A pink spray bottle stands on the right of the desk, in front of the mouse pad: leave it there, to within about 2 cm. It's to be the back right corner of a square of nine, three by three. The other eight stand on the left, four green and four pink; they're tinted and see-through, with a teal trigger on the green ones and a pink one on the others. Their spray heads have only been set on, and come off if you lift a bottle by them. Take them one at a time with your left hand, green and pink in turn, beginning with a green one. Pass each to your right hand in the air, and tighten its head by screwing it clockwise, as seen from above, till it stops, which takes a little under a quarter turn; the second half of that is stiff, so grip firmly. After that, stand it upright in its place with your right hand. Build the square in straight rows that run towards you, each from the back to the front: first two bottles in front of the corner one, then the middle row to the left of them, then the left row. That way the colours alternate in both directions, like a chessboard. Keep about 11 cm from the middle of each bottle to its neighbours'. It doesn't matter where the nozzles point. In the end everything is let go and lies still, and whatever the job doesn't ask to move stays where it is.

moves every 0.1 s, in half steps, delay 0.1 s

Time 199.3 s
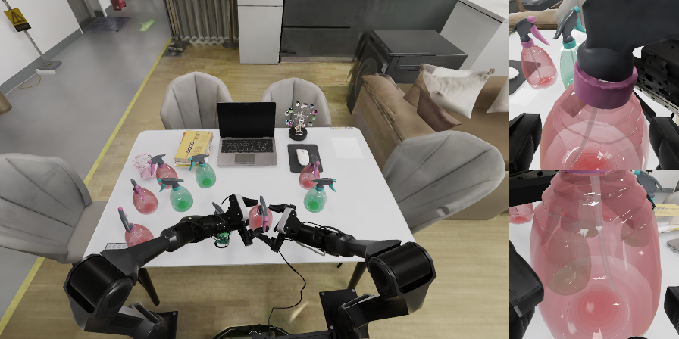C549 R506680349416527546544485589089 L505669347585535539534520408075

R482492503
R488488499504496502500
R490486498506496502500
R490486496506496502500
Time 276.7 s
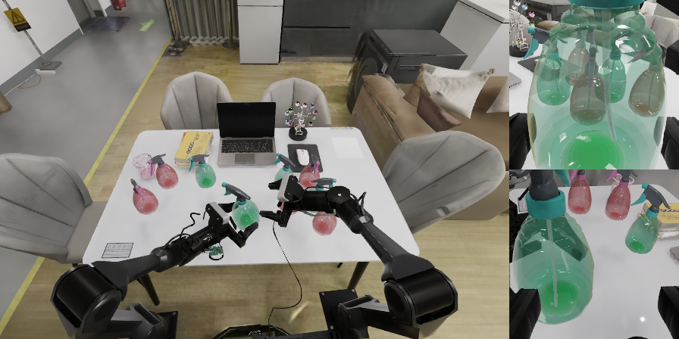C549 R508654353416544531529488595081 L492669348576519562564497423084

R473478437485470517500 L500508502
R477484441487472513500 L502508502
R480488447490474510500 L502506502
R484492455492478506500 L500504500
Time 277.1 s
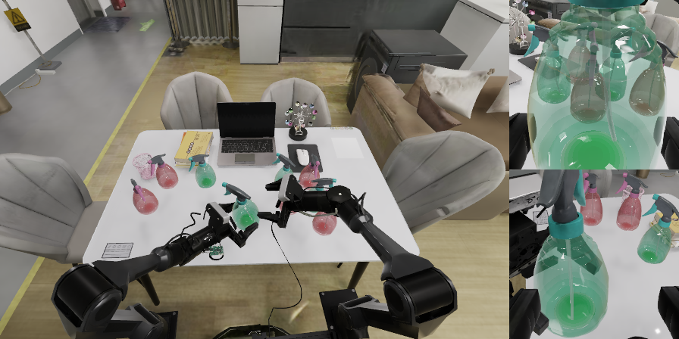C549 R505652350412540525525493597081 L493670348576520562564497423084

R488496463494482504500
R491498470494486504500
R493498478496488502500
R497500486498492502500
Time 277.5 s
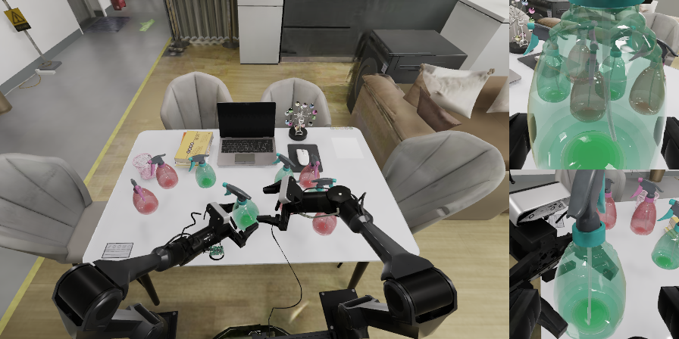C549 R504651346410539519518495598081 L493670348576520562564497423084

R498500492
hold
hold
hold
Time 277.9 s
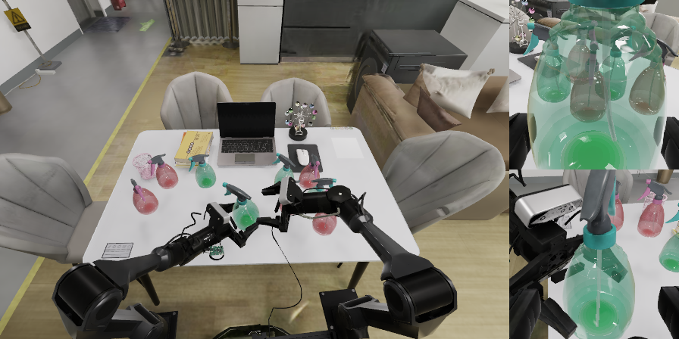C549 R504651345409538517517496598081 L493670348576520562564497423084

R476516507
R449528514502500502500
R443530517
R441526519
R441522515
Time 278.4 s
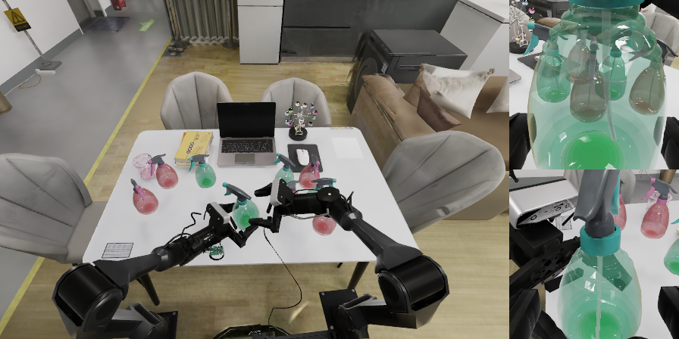C549 R496656347409538516516497599081 L493670348576520562564497423084

R449516512
R460506508
R474498505
R484492503506500502500
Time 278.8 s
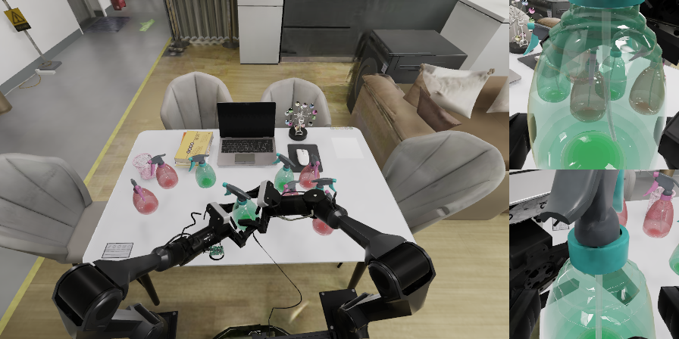C549 R489660349409539517517498598081 L493670348576520562564497423084

R490490500506498502500
R494488498506498502500
R496488496
R496488496
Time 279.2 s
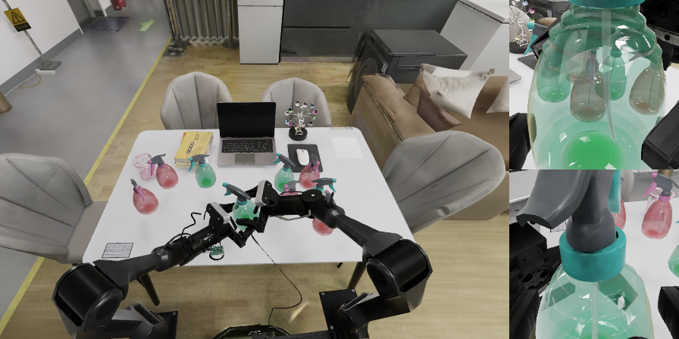C549 R489661349409538517518497598081 L493670348576520562564497423084

R496488494
R496490496
R498490498504500500466
R498492498502500500466
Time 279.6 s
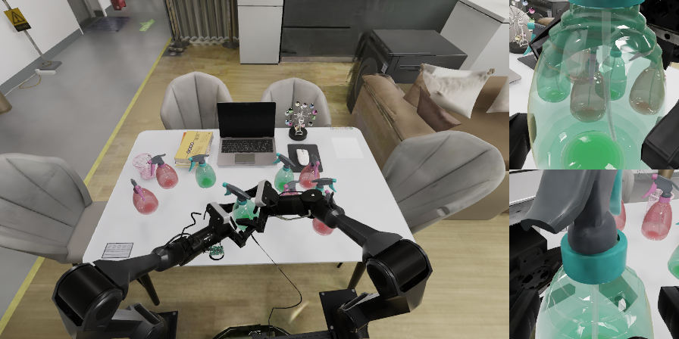C549 R488660349409538517517496599072 L492670348575520563564496424084

R500492500502500500475
R502492500502500502476
R502492500502500502476
R500494500502500500476
R500494500 L502502500500502500514
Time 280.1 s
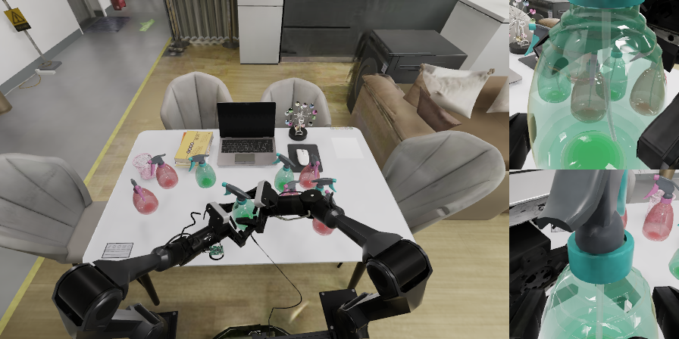C549 R488660349409538517517496599071 L492670348576520563564496424084

R500496500 L502502500500502500507
R500496500 L500502500500500500505
hold
hold
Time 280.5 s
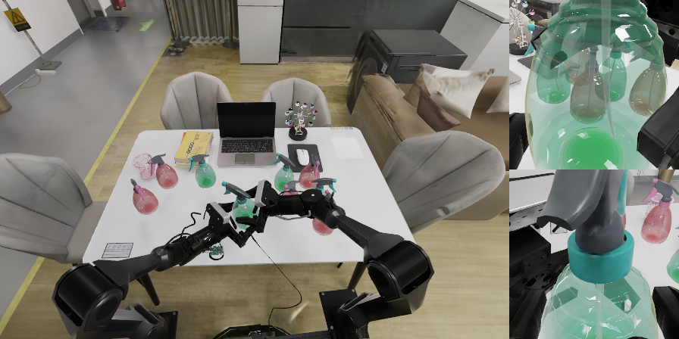C549 R488659349409537518517495598071 L493670348576519562564497423089

hold
L486498489
L473496479
L452490462
R500504500 L440482449
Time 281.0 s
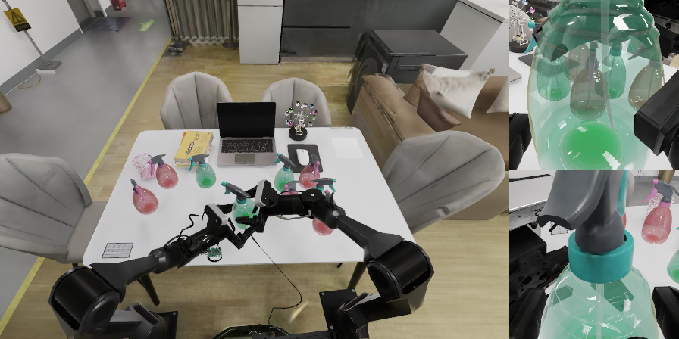C549 R488659349409537517517495598071 L489670345576520562564496423089

R500504500 L440480451
R498508498500506494490 L438492457490492500500
R498510498503510488490 L434506463478484499500
R500510498505512486490 L433518481468472499500
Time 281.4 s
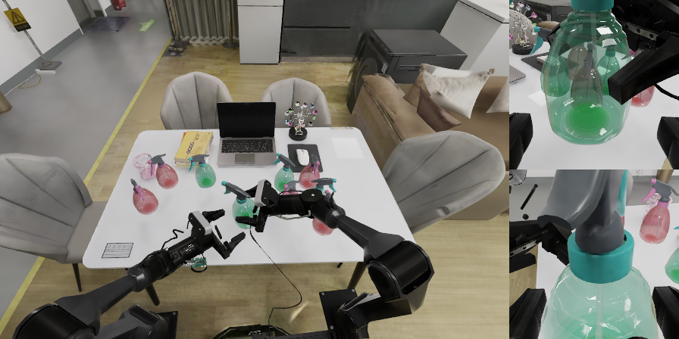C549 R488659349410539520519493598071 L480666337575520563565494424089

R500510496505512486490 L434524495464466496500
R502510498505512488490 L435524511464460494500
R502512498505512488490 L437524517464458494500
R504516500505512486490 L437520525468454495500
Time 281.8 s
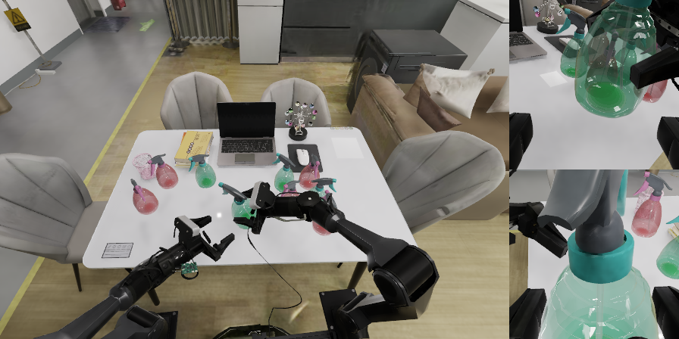C549 R487659349413543526523489597071 L471667336564528571577480439089

R506520500505512486490 L435514531470452495500
R506522500507512484490 L438502539472452495496
R508522500509514484490 L440492545474452493500
R508522502511516482490 L446486548474454491493
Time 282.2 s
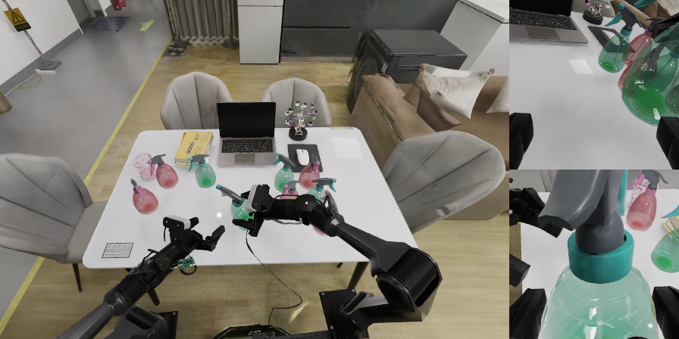C549 R487660347417547530526485595071 L461668341546537581588470463086

R510524504513518483490 L452484546472456491495
R512524509513518485490 L462486542471460487493
R512524511515518485490 L468492539469462483495
R513522513517518487490 L475494531471466479492
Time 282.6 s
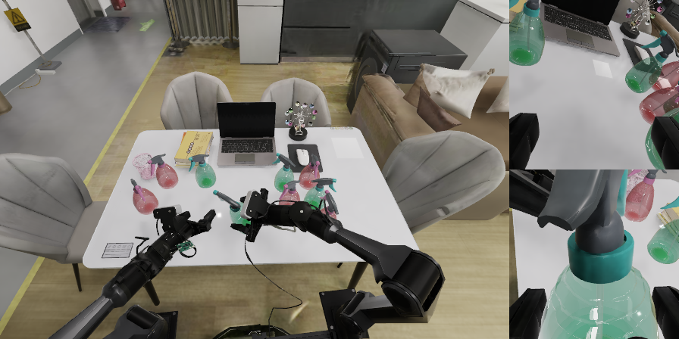C549 R486663346422551536529480593071 L455663347532543584590458488078

R513520515519518489490 L479496527473468477494
R513518517518516491490 L481494523475468475493
R513516519518516491490 L481494521475468473495
R515516519520516491490 L485490521475468473493
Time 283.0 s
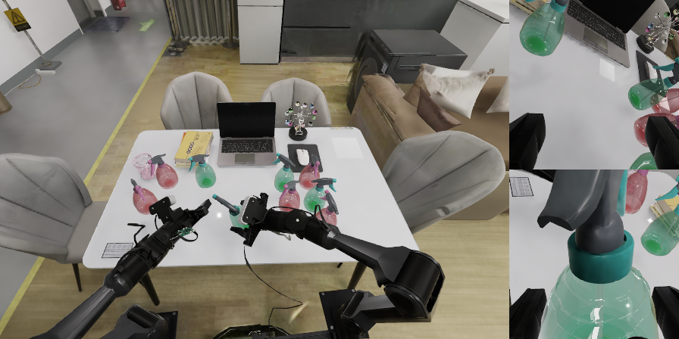C549 R486666345425552542533475591071 L454660350526549584582443508069

R515518519521516489490 L491488520475470473495
R517524519525516489490 L505482516471472473493
R517526519525518489490 L517480513469476473495
R519532519529518489490 L542480498463488476493
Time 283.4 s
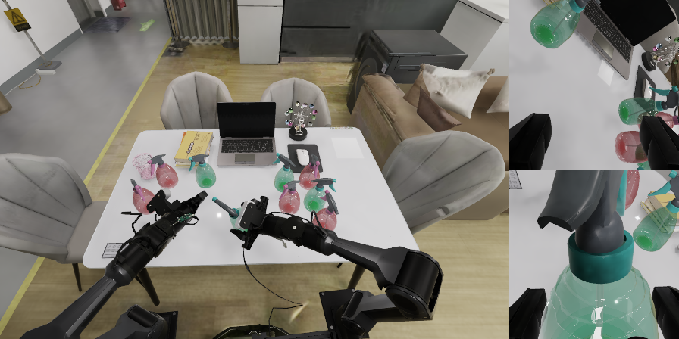C549 R487669344430552549537469587071 L455656353523555581567431528060

R519536521531516489490 L561484485459496480495
R513524521528510493490 L547496484468502491500
R511514523532508495490 L547506472470510497495
R511510525534508498490 L552512460466516500495
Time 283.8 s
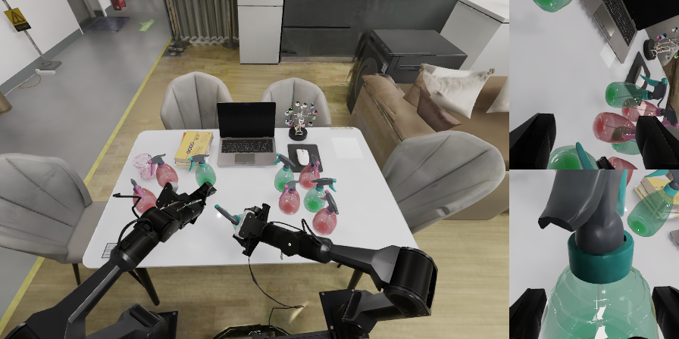C549 R489676344435553554540463584071 L464652350530564571557429541054

R509502526534508498490 L542512464472514503500
R509500526534506500490 L540518458472518503500
R507496526534504502490 L534522456474520505500
R507496524534502502490 L534522454476522505500
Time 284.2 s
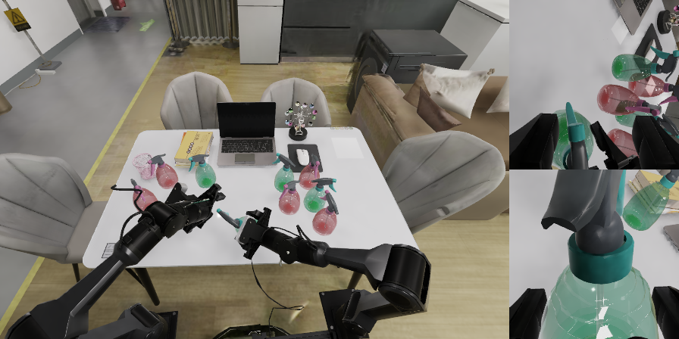C549 R491681345438552559541457581071 L472653344537573558559433546051

R503488522532500503490 L522518467482516505500
R501482520530500503490 L515518471484514505500
R499478518530500505490 L513518473486514507500
R499478518530498505490 L515518471486514507500
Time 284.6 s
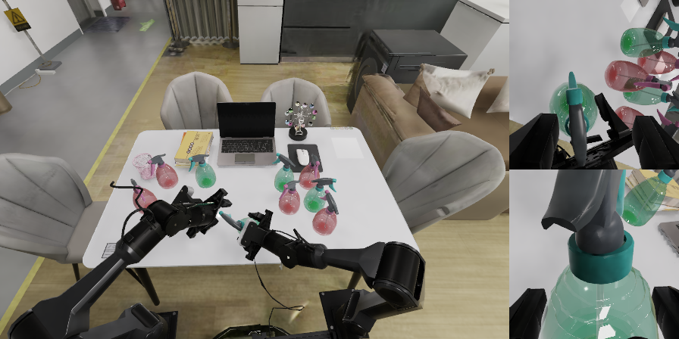C549 R492683345439551561541454579071 L476654340542576550562436546051

R497476518528498505490 L513516473486512507500
R495474518528498505490 L511516476488512505500
R495474516528498505490 L509516476488510505500
R497474518528498505490 L509516476488510505500
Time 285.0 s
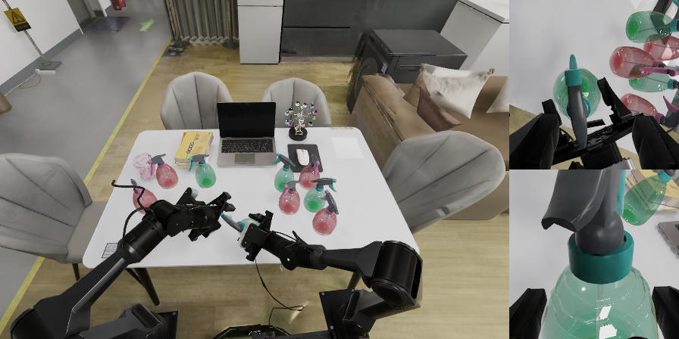C549 R492685345439550562541453578071 L478654337545577545564437545051

R497474516528498505490 L509518476486510507500
R495472516528498507490 L507516480488510507500
R493470516528498507490 L503514484490508508500
R493468516526496507490 L499512488492506506500
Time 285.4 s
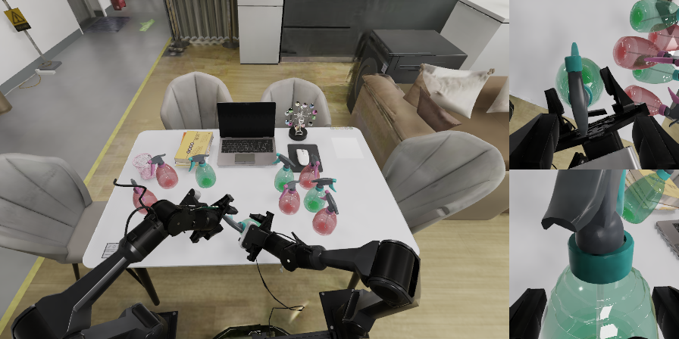C549 R493686346440549563541451577071 L480655335546579541565439545051

R493468514526496507490 L498512490494504506500
R493468512526496507490 L498512490494504506500
R493468512524498507490 L496512490494504506500
R495468514518500507490 L496510492494504506500
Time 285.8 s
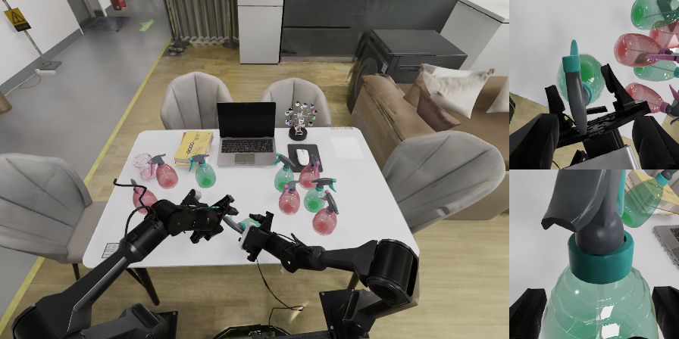C549 R492685346438546564539448576071 L480656334546580540566440545051

R495472514514502507490 L498508494496502504500
R498480510510502504490 L500504498
R498484508508500504490
R498490506
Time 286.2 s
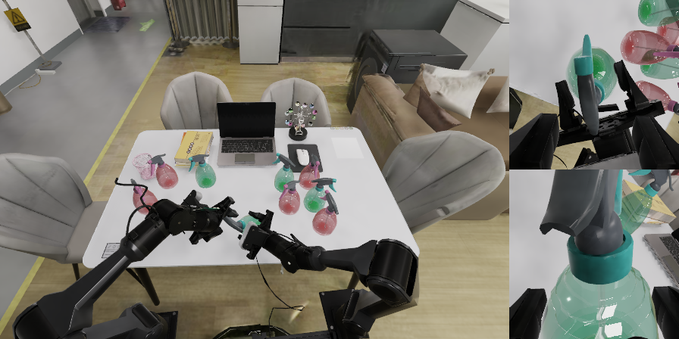C549 R492682347437541566541445573071 L479657334545581538567442545051

R500494502
R500498500
hold
hold
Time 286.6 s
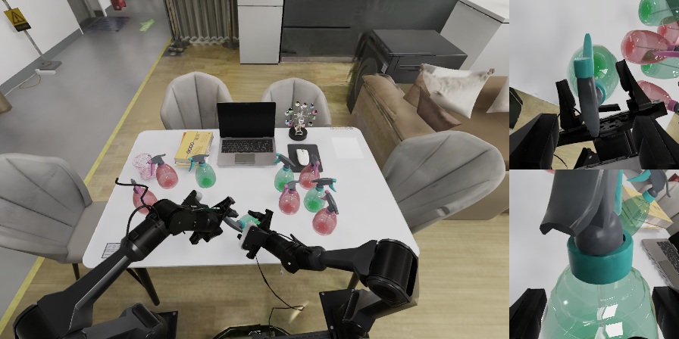C549 R491682347437540566540444573071 L480657333545581538568442545051

L504510498496494494487
L510522498494490490487
L516532505493486488493
L518534509492486490500
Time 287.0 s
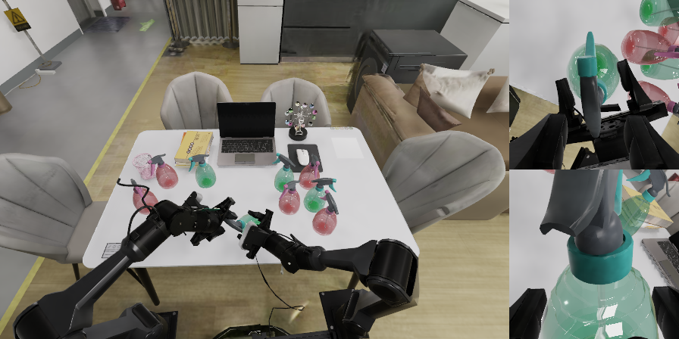C549 R491682347437540566540444573071 L481659333546581537564441549039

L516530511492488492500
L514526511494490494500
L510522508496492494500
L510520506498494496500
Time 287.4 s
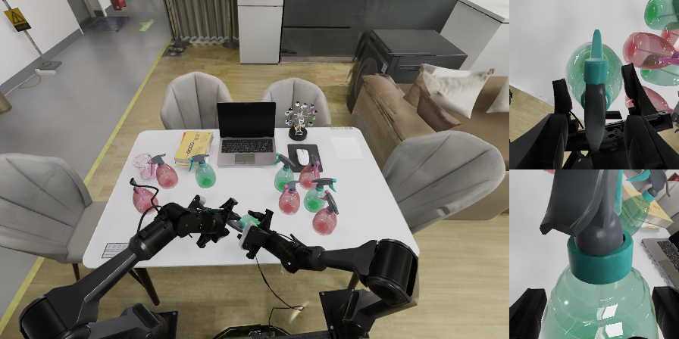C549 R491682347437540566540444573071 L483663335546581537560441554039

L510518506498494496500
L508518506498496496500
L506516506
L506516506
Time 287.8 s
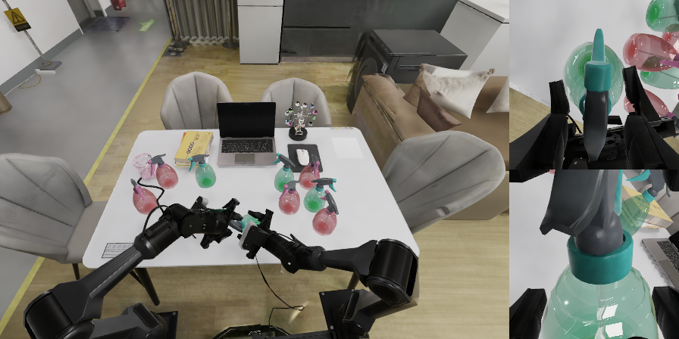C549 R491682347437540566540444573071 L484665336546580537558441555039

L502510504500498498461
L500508502500498498461
L500504500500498498476
L500504500500498498487
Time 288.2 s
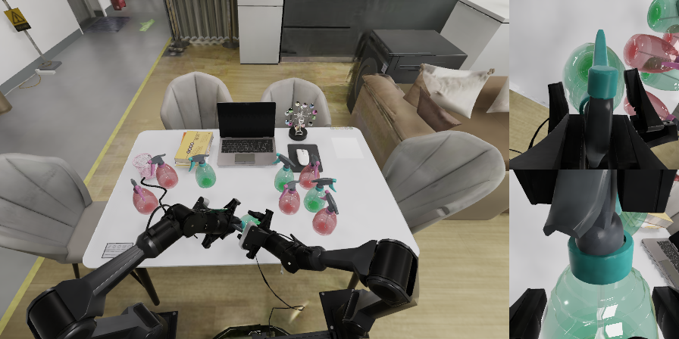C549 R491682347437540566540444573071 L485666336546580537558441556014

L500504500500498498487
L500504500500498498487
L500504500514520511490
L498504498527542521490
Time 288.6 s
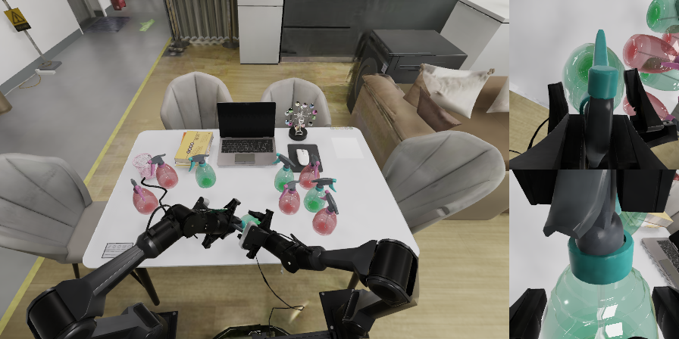C549 R492682347437541566540445573071 L485666336547580538559440555014

L498502500546574538490
L498502500560596549490
R498498500 L498500500566606555490
L498500500569610557490
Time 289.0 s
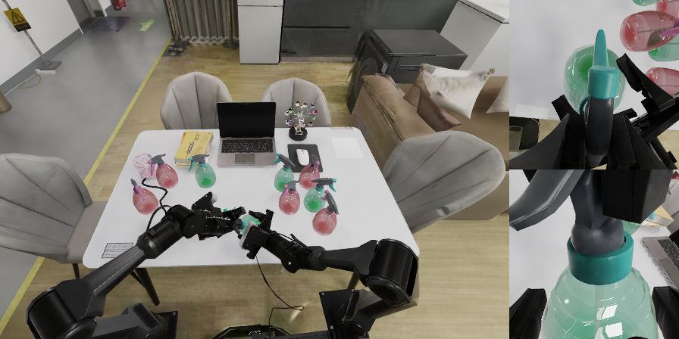C549 R492682347437541566540445573071 L485666337547580538586448504014

R498496500 L498500498564602553490
R498496500 L498500498560596549490
R498496502 L500500498548580540490
R498496502 L500498498542568534490
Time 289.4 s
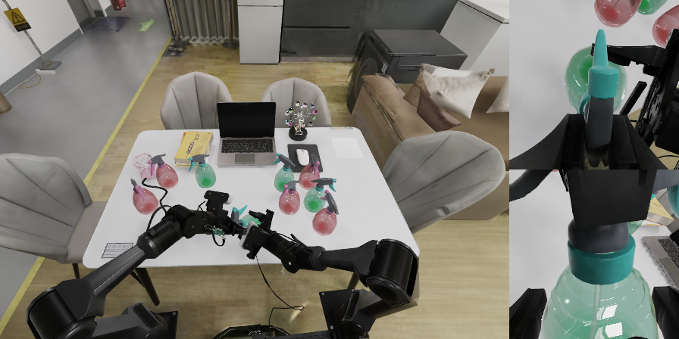C549 R492682347437541566541445573071 L484666337546580538581479445014

L498498498525542521490
L498500496517528515490
L496502496511520513490
L496502496509518512490
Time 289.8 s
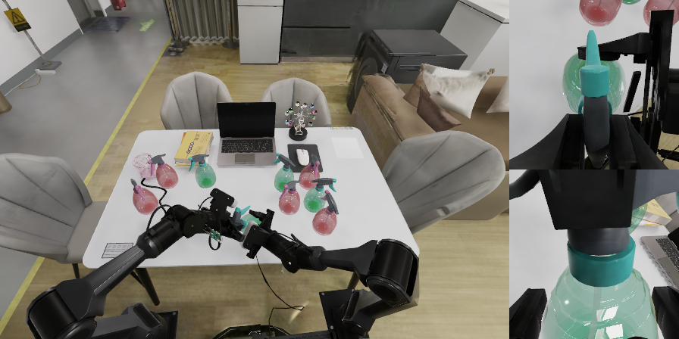C549 R492682348437540567542445572071 L485666337548579538575486435014

L496502494509516512490
L496502494509516512490
L496502494508514510490
L496504496506514508490
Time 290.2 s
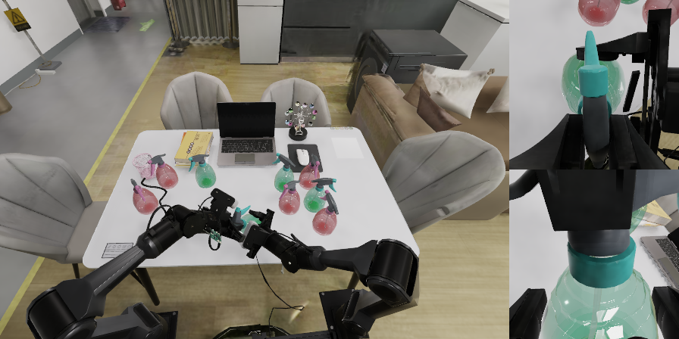C549 R492682348437540567542445572070 L485666337548579539574488434014

L496504496506510508490
R500504498 L496506496504508506490
R500504498 L494506496
L494506498
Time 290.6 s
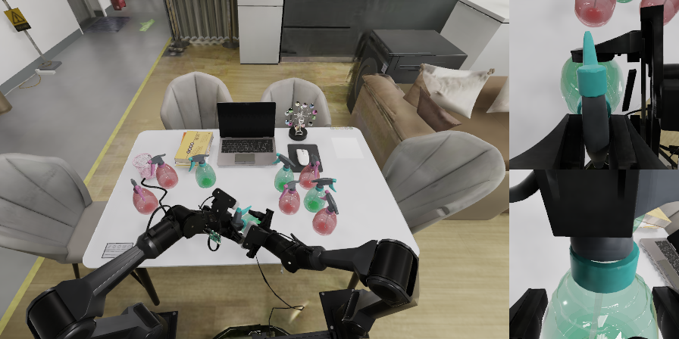C549 R492681348437540567541444572070 L485665337548579539571491430014

R502504500 L494506498
R502504500 L496506498
R502504498 L496506498
R500504498 L496506498498500502525
